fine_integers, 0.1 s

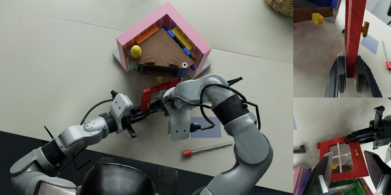R 262 -34 133, -5 31 -95, -33 89 31, 47. L 268 2 59, 57 -77 -30, -68 -64 35, 9. Camera 77 -32 936, 25 5 -97, 20 -98 0
26213,-3350,13273,5251,-30553,-5032,4741,26791,177,5924,20016,-5735,12083,896

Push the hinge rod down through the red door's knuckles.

25045,-4589,12168,2219,-30520,-4847,4828,26777,186,5913,20011,-5710,12070,4
